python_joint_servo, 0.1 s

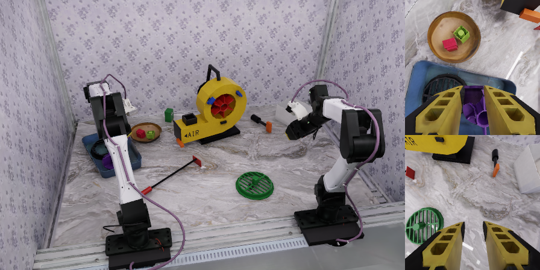R joints -8 68 47 -37 -21 -29, 302 -285 148, 54 28 -79, 45 -89 -1, 28. L joints 12 131 116 -70 27 70, 472 340 101, 19 -41 -89, -85 -53 7, 31. Camera -735 226 941, 80 -13 -58, -16 -99 0
right.servo_j([-0.137, 1.189, 0.826, -0.646, -0.370, -0.508])
right.gripper.move(0.028)
left.servo_j([0.203, 2.284, 2.029, -1.218, 0.464, 1.214])
left.gripper.move(0.031)

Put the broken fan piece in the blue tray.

left.servo_j([0.202, 2.284, 2.017, -1.211, 0.463, 1.215])
left.gripper.move(0.024)
